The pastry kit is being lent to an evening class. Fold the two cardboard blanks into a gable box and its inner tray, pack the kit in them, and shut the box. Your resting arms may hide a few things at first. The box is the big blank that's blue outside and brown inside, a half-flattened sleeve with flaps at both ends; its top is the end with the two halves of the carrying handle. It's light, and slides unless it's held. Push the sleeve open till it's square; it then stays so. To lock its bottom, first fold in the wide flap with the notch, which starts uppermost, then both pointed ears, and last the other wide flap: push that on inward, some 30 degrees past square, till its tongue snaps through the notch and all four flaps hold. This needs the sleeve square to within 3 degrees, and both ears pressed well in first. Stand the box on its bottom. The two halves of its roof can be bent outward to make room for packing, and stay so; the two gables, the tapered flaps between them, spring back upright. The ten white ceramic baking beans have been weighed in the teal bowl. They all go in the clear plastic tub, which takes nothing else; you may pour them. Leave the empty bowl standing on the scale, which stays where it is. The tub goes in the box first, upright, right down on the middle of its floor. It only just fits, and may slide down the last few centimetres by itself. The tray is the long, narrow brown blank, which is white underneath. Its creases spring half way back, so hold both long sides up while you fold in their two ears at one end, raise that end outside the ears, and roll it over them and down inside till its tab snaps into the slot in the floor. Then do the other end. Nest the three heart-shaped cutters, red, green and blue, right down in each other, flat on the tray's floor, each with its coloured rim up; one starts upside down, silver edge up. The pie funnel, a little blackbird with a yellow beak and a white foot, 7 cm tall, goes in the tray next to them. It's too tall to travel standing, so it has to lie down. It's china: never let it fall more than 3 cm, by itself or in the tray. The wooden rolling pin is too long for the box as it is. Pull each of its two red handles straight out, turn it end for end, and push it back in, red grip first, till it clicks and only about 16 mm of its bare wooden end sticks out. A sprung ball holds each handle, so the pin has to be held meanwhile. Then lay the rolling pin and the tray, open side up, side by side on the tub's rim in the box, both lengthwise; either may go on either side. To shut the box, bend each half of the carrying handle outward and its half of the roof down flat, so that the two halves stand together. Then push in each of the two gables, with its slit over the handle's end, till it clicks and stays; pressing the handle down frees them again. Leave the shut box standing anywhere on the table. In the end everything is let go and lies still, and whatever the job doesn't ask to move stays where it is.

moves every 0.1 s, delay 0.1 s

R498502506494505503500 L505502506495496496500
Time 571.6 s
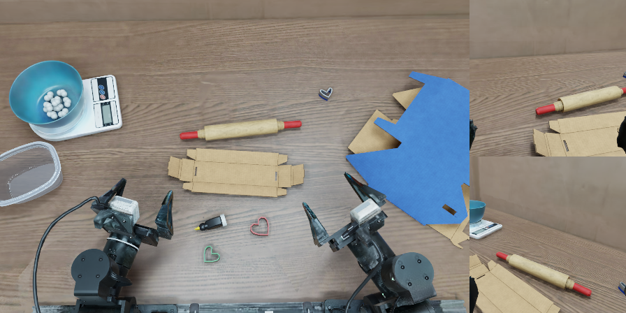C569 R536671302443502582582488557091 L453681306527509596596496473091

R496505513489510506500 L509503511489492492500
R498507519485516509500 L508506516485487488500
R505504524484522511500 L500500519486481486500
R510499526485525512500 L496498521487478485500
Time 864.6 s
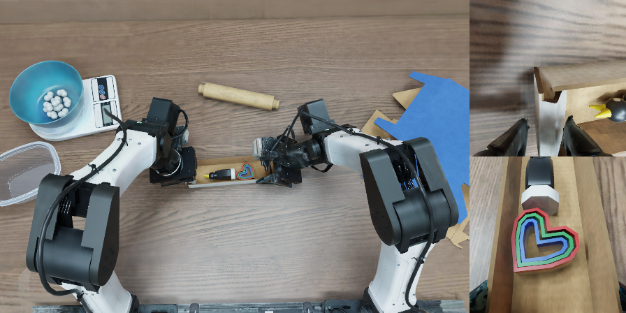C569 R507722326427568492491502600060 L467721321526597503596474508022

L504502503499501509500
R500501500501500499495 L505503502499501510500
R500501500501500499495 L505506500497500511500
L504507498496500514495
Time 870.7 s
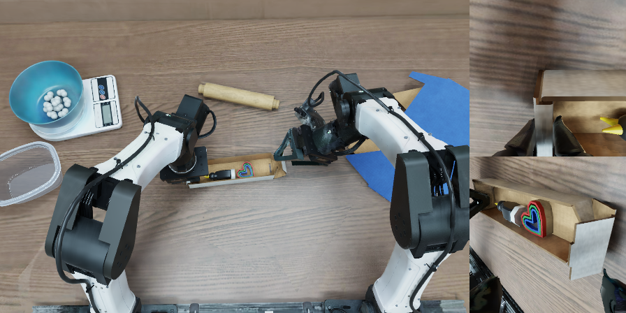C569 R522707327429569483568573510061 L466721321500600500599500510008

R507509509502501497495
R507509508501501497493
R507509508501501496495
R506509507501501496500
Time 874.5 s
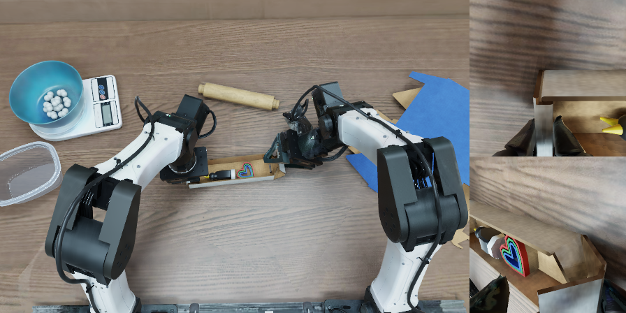C569 R516717330431571488571570506053 L466721321500600500600500509008

R488490494499499508500
R489490494499499507500
R491491494500498506500
R492492494500498505500
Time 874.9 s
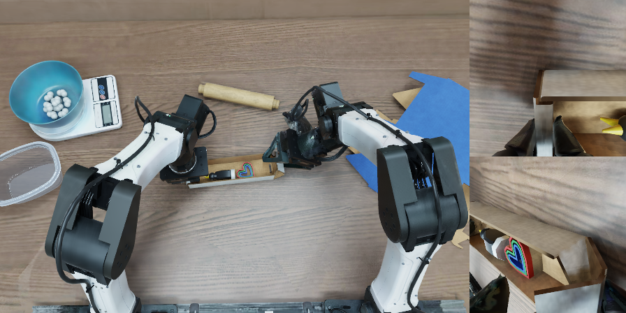C569 R515717330429569488569572505053 L466721321500600500600500509008

R492492493500498505500
R492492494500498505500
R492492494500498505500
R493493494500498504500
R494493495500499503500
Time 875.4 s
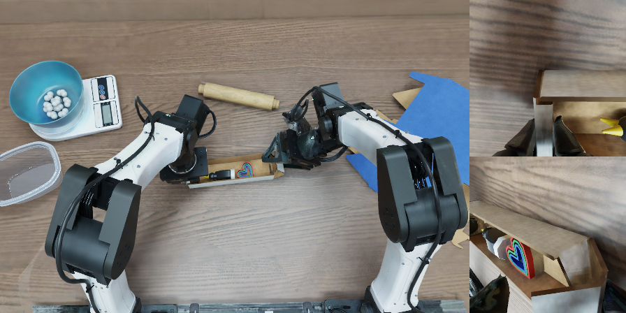C569 R515716329428568488568573505053 L466721321500600500600500509008

R495493496
R496493498
R496493499
R496495500
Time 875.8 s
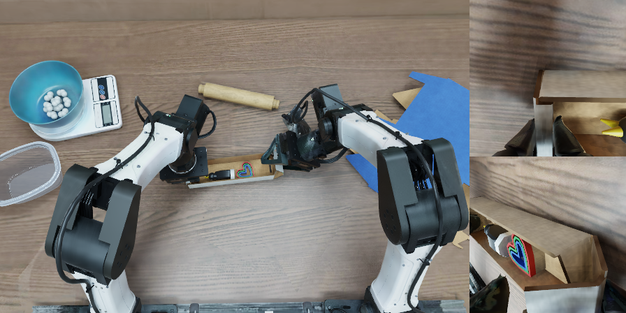C569 R514716328427567488567574505053 L466721321500600500600500509008

R497496500
R497497500
R497497500
R497497500
R497497500
R497497500
R498498500
R498498500
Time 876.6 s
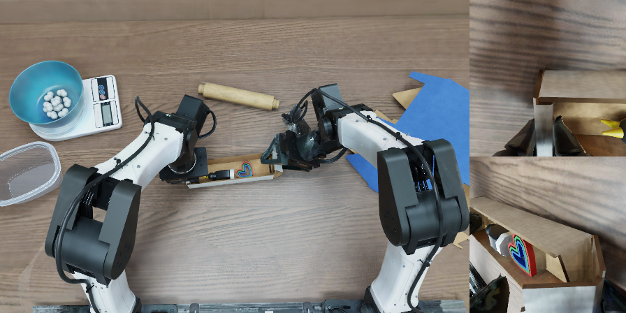C569 R514715328427567488567574505053 L466721321499600500600501509008

R499498501
hold
R502500502
R504503503
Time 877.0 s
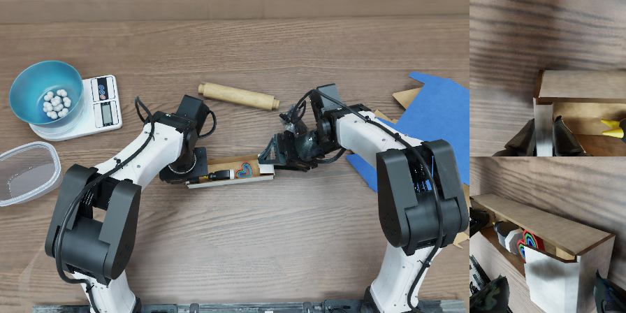C569 R512714327425565487565576505053 L466721321499600500600501509008

R504503503
R504503502
R506507500500501499495
R507510497499502500495
R505510498499502501490
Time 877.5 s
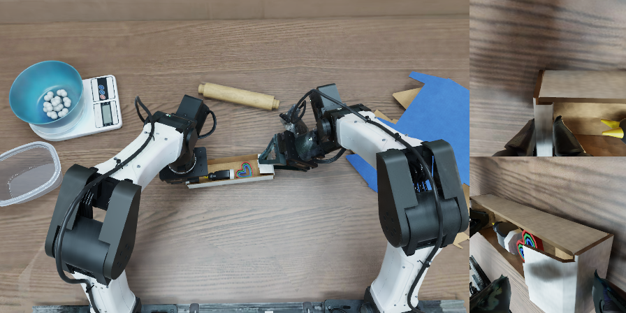C569 R513714328425565487565576506050 L466721321499600500600501509008

R503507498499502503491
R502506498499502502495
R502504497498501502500
R499501498499500498500
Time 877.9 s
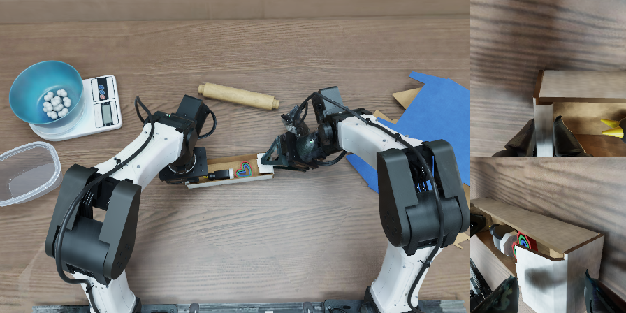C569 R513716328425565489564576507041 L466721321498600500599501510008

R497497501501500494500 L502500500
R497499501502500490495 L502500500
R497501501502500487495 L502500500
R497503501501500487494 L502499500
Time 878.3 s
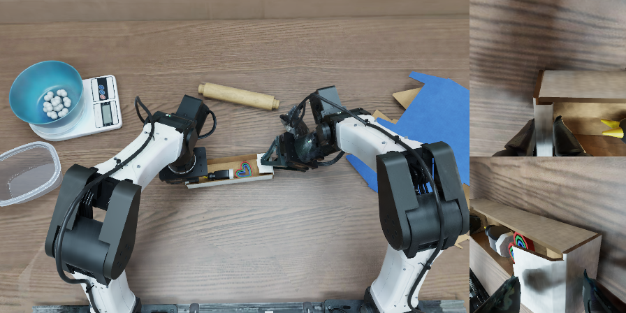C569 R513716328428569490569572507038 L466721321498600500600502510008

R497504501501500487500 L502500500
R497504501501500487500 L502500500
R498504502501500487500 L502500500
R499503502501500487500 L503500500
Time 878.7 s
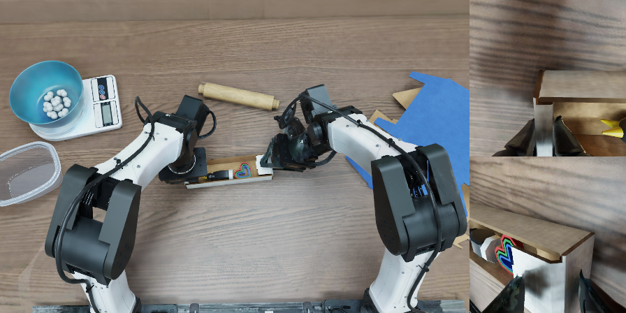C569 R513717328438578490577563508034 L465721321498600500600502509008

R499504502501500487500 L503499500
R499506502501500487495 L503500500
R500507501500501486495 L503500500
R500507501500501486495 L503499500
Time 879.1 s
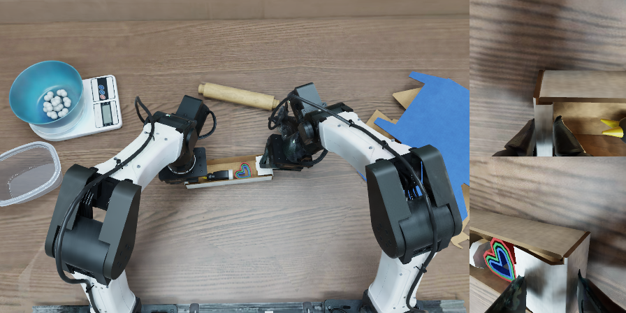C569 R513718327448585491584553508031 L465721321497600500600503509008

R500508501500500487500 L503500500
R500509501500500486495 L503500500
R500509502500500485500 L503499500
R503509502500501484495 L503499500
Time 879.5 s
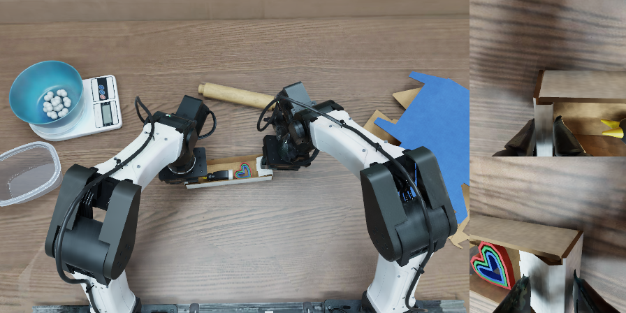C569 R513719327459591492591541509026 L465721321497600500600503509008

R506510502500502484500 L503499500
R505510502500502488500 L503500500
R504511502499502491500 L503499500
R504511503499502494500 L503499500
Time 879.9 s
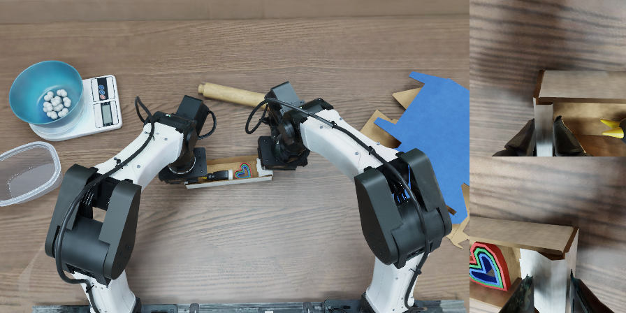C569 R514718327469595493595531510023 L465721321497600500600503509008

R504511502498501495500 L503499500
R504511502498501495500 L503500500
R504511502498501495500 L503499500
R504510502499501496500 L503499500
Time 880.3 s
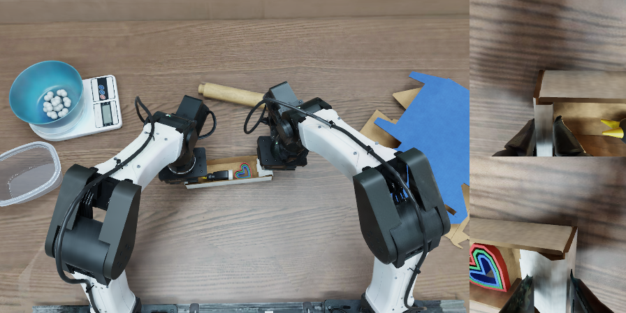C569 R514719327471595493595530509023 L465721321497600500600503509008

R504507502500500497500 L503500500
R504505502 L503500501
R504505501 L503500500
R504504501 L503500500
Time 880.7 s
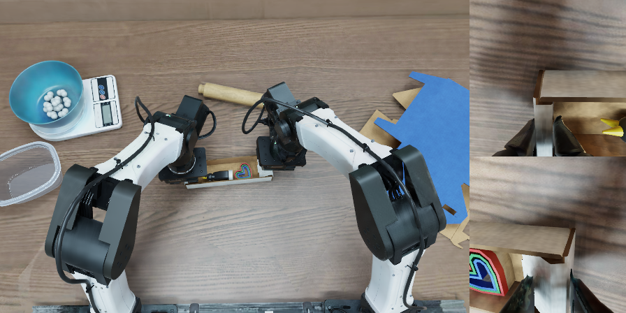C569 R514720327472596492596528508023 L465721321497600500600503509008

R504503501 L503500500
R503502501 L503500500
R503502501 L503500500
R503501501 L503500500
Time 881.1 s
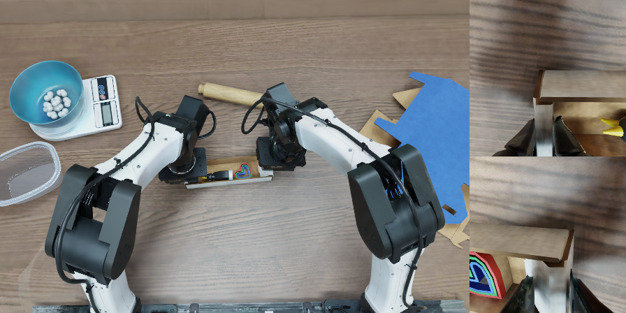C569 R514721327473596492596528508022 L465721321497600500600503509008

R503501501 L503500500
R502501501 L503500500
R502501500 L503499500
R502501500 L503500500
R502501500 L503500500
R502501500 L503500500
R502501499 L503499500
R502501499 L503500500
R502500499 L503500500
R502500499 L503500500
R502501499 L503500500
R499502499500500494500 L503500500
R497503500500499489500 L503500500
R497502501501500486500 L503500500
R498500503502501485500 L503500500
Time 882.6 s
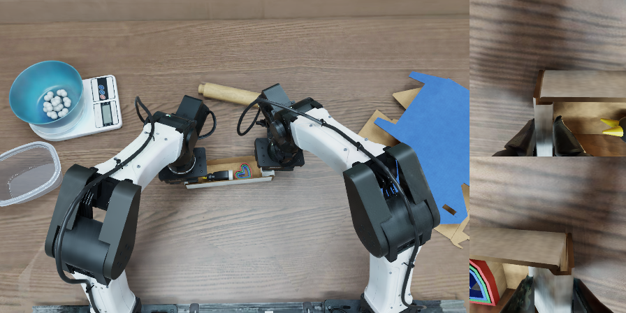C569 R514722327480598492597521511022 L465721321497600500600503509008

R501496504503503485495 L503500500
R504495504503504484495 L503500500
R503495505503504489500 L503500500
R502495506503504494500 L503500500
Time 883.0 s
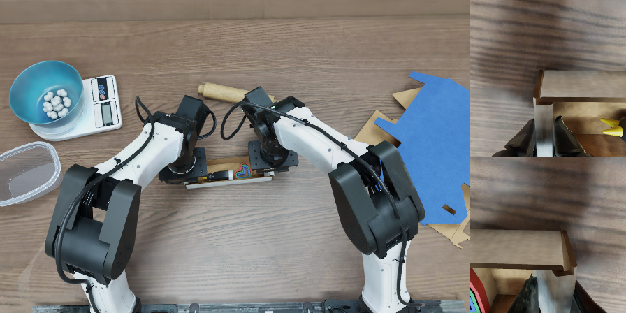C569 R515723327495600493599506512018 L465721321497600500600503509008

R501495506502503497500 L503499500
R501495505501503498500 L503500500
R500495505501503498500 L503500500
R500495505502503498500 L503500500
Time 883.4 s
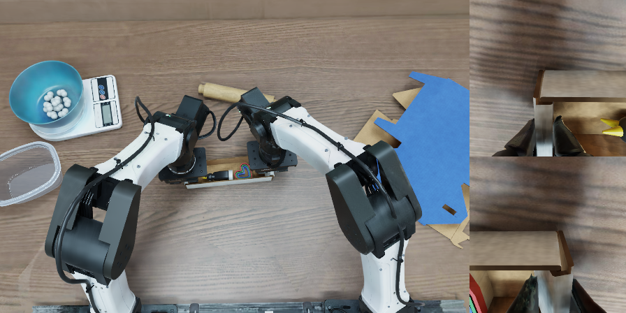C569 R515722327498600493599503511018 L465721321497600500600503509008

R500496504 L503500500
R500498502 L503499500
R500498501501501500495 L503500500
R500499501500500500495 L503500500
